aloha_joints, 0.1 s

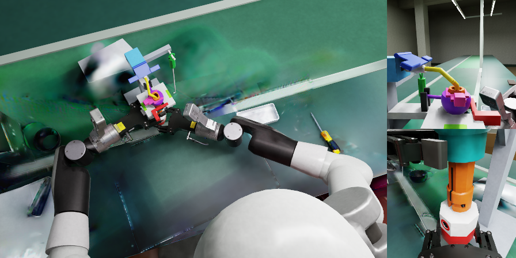R joints 19 34 -45 -82 35 -7 6, 528 -44 83, 74 65 -16, 66 -75 2, 51. L joints -59 21 73 -46 -63 -18 -63, 522 -39 203, 7 -100 0, -100 -7 -1, 56. Camera 153 50 1059, 28 -17 -95, -52 -86 0
[-1.022, 0.366, 1.274, -0.806, -1.106, -0.317, -1.102, 0.81, 0.325, 0.590, -0.793, -1.439, 0.613, -0.119, 0.103, 0.73]

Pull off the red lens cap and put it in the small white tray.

[-1.022, 0.366, 1.274, -0.806, -1.106, -0.317, -1.102, 0.82, 0.309, 0.613, -0.799, -1.465, 0.629, -0.059, 0.096, 0.14]
